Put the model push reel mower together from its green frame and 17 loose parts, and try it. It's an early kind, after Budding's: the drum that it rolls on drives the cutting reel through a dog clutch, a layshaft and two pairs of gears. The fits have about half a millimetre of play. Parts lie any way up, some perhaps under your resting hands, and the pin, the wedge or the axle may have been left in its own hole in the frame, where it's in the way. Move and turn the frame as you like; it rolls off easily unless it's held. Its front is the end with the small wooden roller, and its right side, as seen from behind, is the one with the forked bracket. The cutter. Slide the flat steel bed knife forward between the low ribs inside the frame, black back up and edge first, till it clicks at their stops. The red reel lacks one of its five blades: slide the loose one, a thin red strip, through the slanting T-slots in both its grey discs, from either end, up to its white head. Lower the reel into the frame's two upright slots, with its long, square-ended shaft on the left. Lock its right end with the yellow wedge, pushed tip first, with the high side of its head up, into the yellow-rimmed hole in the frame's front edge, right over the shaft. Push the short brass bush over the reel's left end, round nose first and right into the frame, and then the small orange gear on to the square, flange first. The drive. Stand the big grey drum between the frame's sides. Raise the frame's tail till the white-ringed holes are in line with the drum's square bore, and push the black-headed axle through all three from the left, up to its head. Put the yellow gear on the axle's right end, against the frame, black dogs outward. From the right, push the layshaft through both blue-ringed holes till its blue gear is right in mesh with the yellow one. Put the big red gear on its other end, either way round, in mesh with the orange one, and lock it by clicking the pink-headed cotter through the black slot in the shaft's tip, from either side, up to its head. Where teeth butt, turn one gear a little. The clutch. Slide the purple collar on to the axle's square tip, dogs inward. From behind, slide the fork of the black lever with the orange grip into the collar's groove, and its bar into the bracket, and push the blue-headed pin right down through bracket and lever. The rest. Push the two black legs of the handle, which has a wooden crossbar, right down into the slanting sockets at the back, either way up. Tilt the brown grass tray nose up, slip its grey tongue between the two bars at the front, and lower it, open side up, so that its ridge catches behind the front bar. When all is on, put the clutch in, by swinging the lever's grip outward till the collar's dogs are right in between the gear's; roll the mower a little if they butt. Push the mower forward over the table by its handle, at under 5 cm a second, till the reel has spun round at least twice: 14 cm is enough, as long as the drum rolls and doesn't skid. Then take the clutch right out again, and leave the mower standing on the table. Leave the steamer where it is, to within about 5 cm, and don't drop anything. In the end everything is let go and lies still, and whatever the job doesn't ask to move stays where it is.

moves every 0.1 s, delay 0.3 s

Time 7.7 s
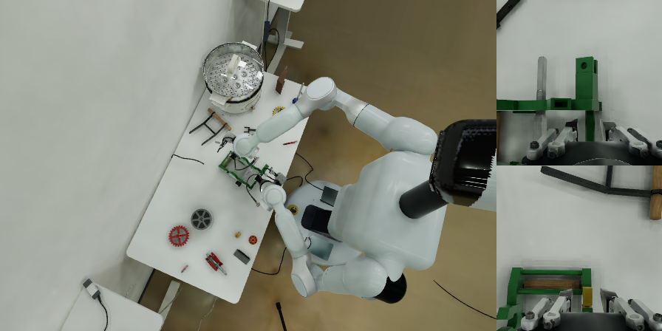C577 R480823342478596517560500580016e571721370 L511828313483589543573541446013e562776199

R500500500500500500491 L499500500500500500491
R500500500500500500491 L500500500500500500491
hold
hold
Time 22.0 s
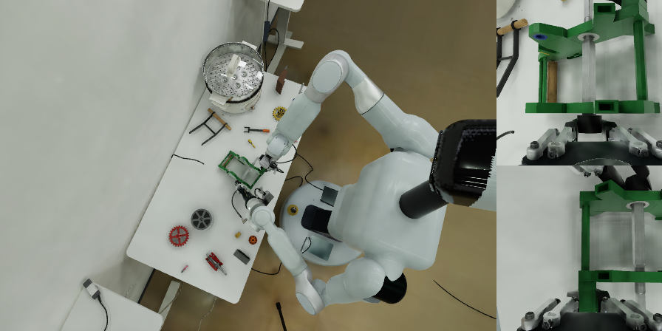C577 R518825319483597482420497560020e565676368 L483824303462571560559568456028e566773184

L481501474
L481500474
L481500474
L481500474
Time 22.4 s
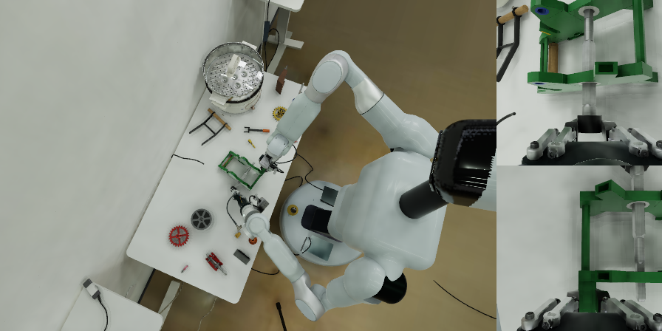C577 R518825319483597482420497560020e565676368 L476823293462571560559568456028e564770179

L481500475
L481500474
L480499475
L481500476
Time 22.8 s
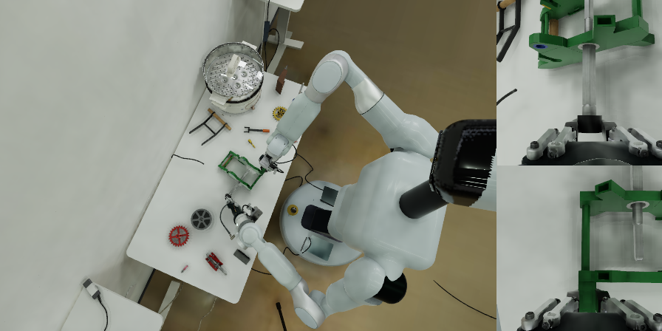C577 R518825319483597482420497560020e565676368 L470824285462571559559568456028e563768175

L484499480
L487499483
L492499490
L493499492
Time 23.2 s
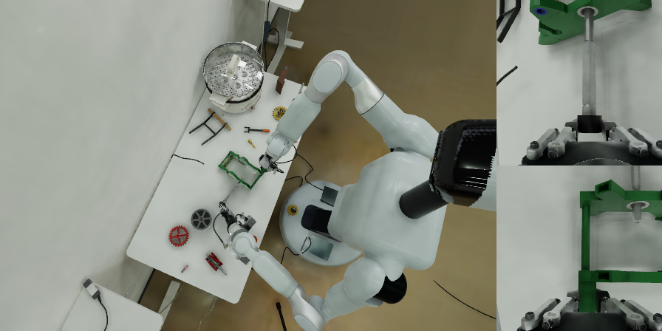C577 R518825319483597482420497560020e565676368 L463824275462571559559568456028e561765172

L494499493
L492499491
L493499492
L494499493
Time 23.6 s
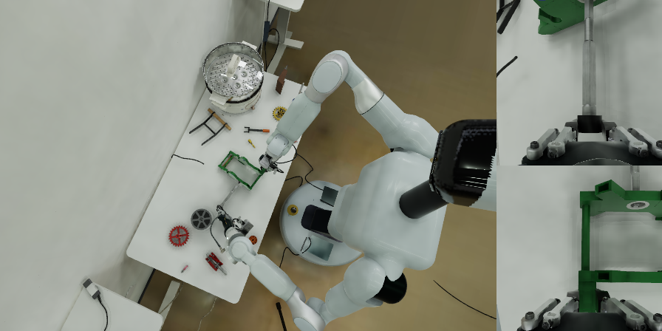C577 R518825319483597482420497560020e565676368 L461824272462571559559568456028e561764170

L494499493
L494499492
L495499494
L497499497
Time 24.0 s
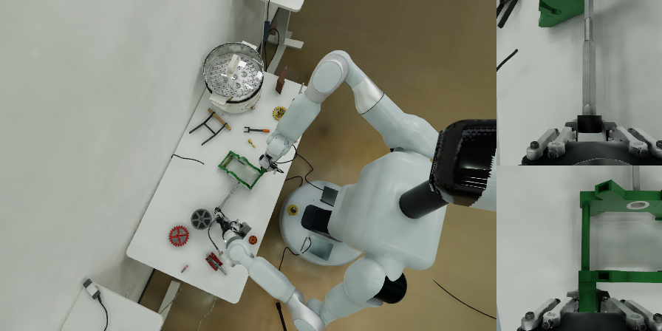C577 R518825319483597482420497560020e565676368 L459824270462571559559568456028e560763169

L498498499
L499498499
L499498499
L499499499
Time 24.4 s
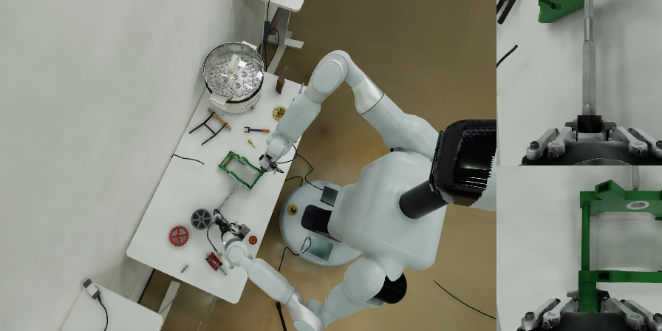C577 R518825319483597482420497560020e565676368 L459824269462571559559568456028e560763169

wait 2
L505500495497498494490
L510501491494496487490
L508497491494495486490
L508496491493495486490
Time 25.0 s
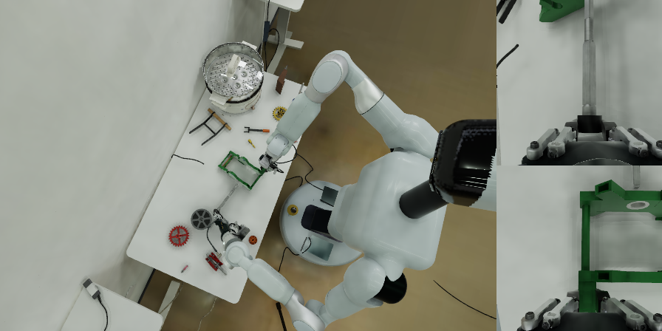C577 R518825319483597482420497560020e565676368 L461825267466576556565562455028e558762170

L509497490492496486490
L509498492493496487490
L510500491492494487490
L511501492491494486490
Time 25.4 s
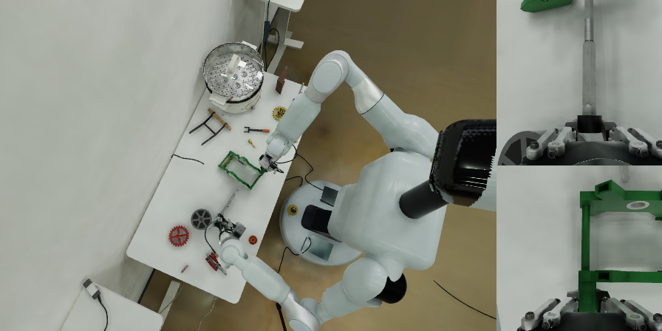C577 R518825319483597482420497560020e565676368 L465824262479586546577544454028e553761172

L510500493491495486490e474486506
L509500491491494487490e472481503
L507504488489494488490
L508508491489494488490
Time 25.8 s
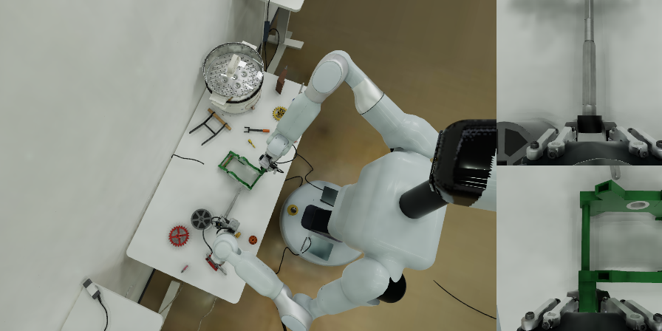C577 R518825319483597482420497560020e565676368 L470824258496595532589518458028e544758176

L505511497493496492490e481488507
L501511500498499497490e487486498
L499510495498499499490
L500509497
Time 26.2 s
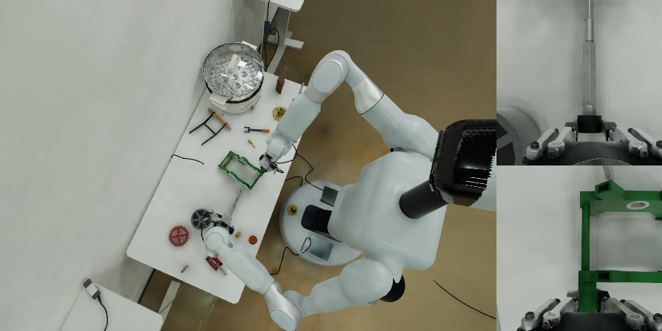C577 R518825319483597482420497560020e565676368 L473827256507597522593502463028e537754179

L501508499e493491497
L502508500e491488496
L499508496
L499506498
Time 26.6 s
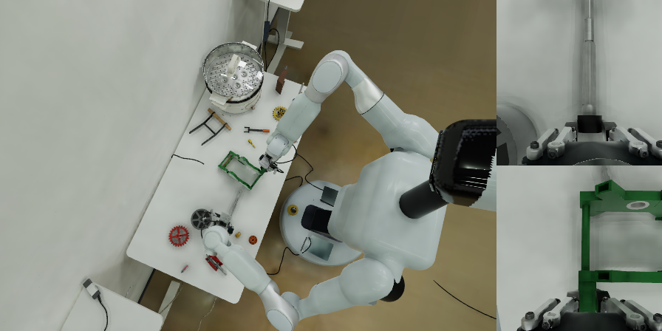C577 R518825319483597482420497560020e565676368 L473830256508597522593501463028e534751178

L501503500
L501501501e495495500
L501501501e495495500
hold
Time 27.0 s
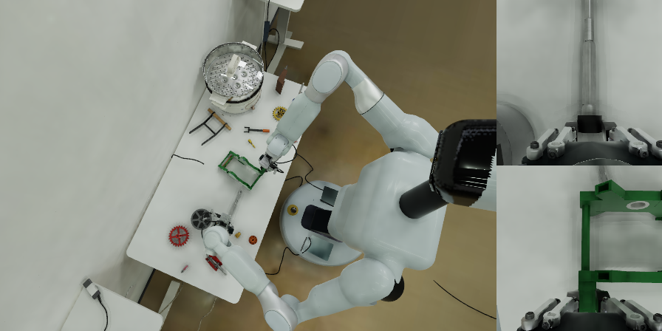C577 R518825319483597482420497560020e565676368 L473832254508597521593500463028e533748177

hold
hold
hold
hold
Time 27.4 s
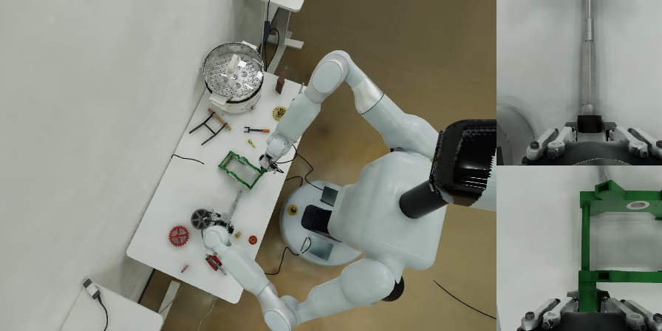C577 R518825319483597482420497560020e565676368 L473832254507598521593501463028e532748176

hold
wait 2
R500500500500500500518 L500500501499500500518
R500500500500500500518 L500500500499500500518
R500500500500500500515 L500500501500500500515
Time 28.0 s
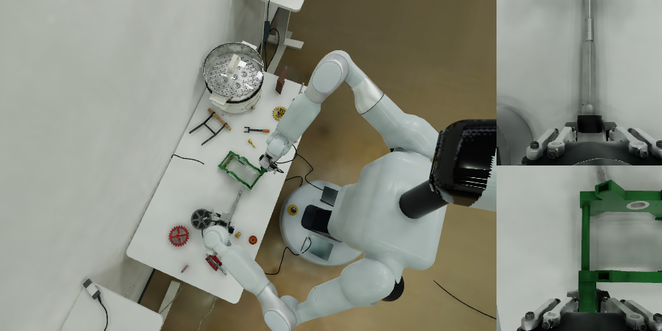C577 R518825319483597482420497560020e565676368 L473833254508598521593500463028e532748176

R500500499500500500505 L501500500500500500505
hold
hold
hold
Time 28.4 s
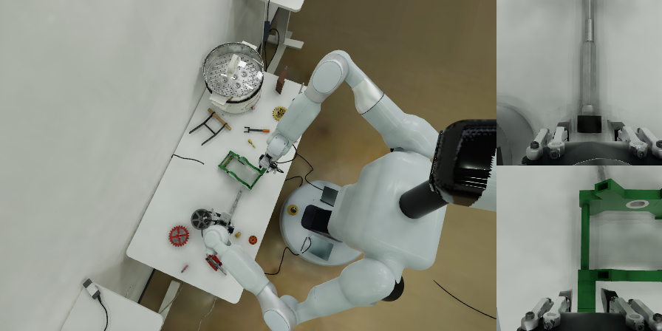C577 R518826320483597483420497560036e566676368 L473832254508598520593500464044e532747176

R501492501 L500492498
R503483502 L499483496
R504473504 L499477497502503501500
R505468506 L501475499503506501500e494479484
R503479505 L509482500505512502500e496478480
R501492502 L513490500506517504500
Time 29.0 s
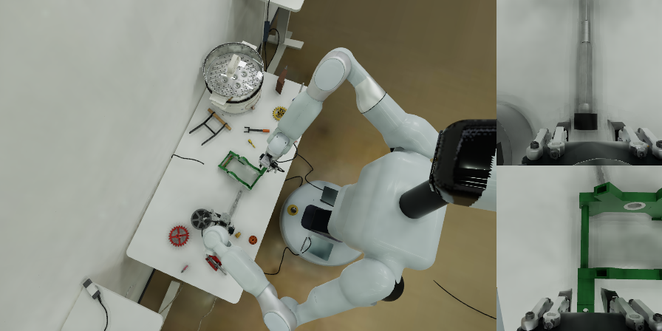C577 R519820320483597483420497560036e567672369 L473828253508597521593500462044e532745174

R502500500 L523495498505518502500
Re496494493 L527495496504518501500
Re496493493 L528496487499517502500e503481481
L529497480495515503500e501477481
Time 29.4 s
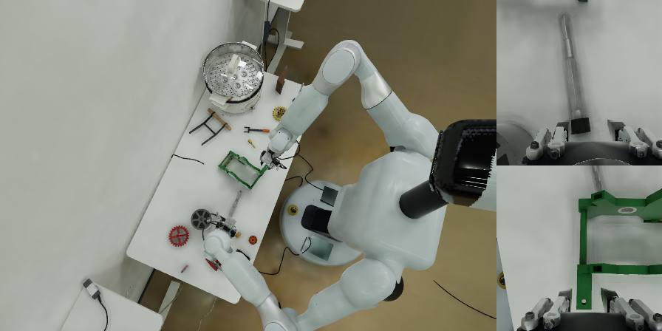C577 R519815321483597483420497560036e570667370 L479822254510596527582507444044e532739167

L520497485495511502500
L514497482492506504500
L514497472487504507500
L513497479491503505500e498482490
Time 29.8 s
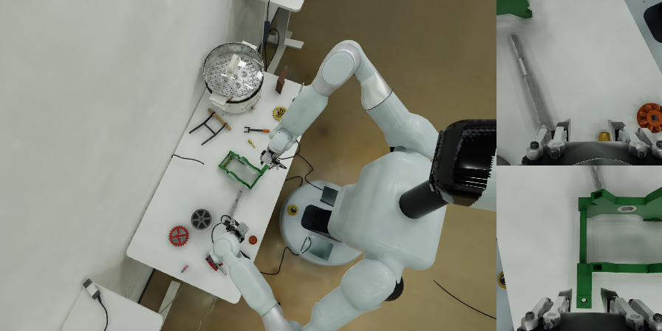C577 R519815321483597483420497560036e570666369 L489821248513597520569506428044e533733160

L509496482491501506500e496481492
L504495471486498510500
L506494472486496511500
L505493474487495511500
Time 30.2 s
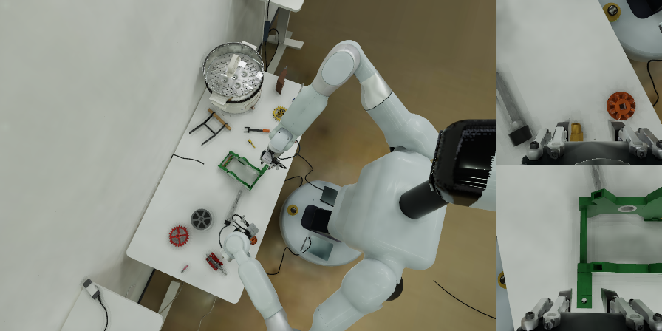C577 R519815321483597483420497560036e569666369 L493820235502600501568500426044e534728156

L502492475488494511500
L502492477489494511500e494488500
Re498497496 L502495487494497507500e494488500
Re498497496 L500496488495497506500
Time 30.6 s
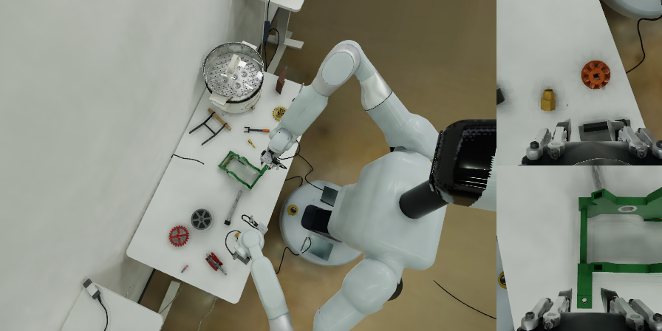C577 R519815321483597483420497560036e569666368 L493818225487598483574498432044e533724155

L497496485494495508500
L501498488495497505500
L500503494497499502500
L497506496
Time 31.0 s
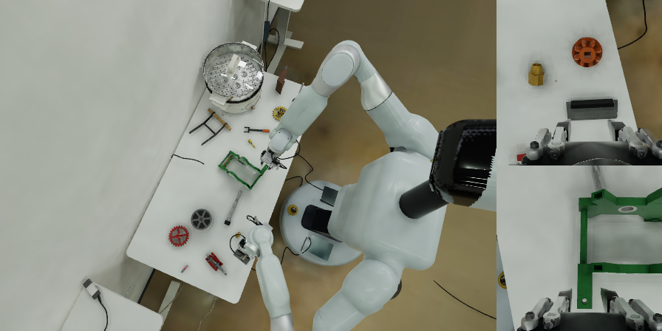C577 R519815321483597483420497560036e569665368 L493816218478593472578500438044e532722155

L499508497
L499507497
L498507497
L498507498
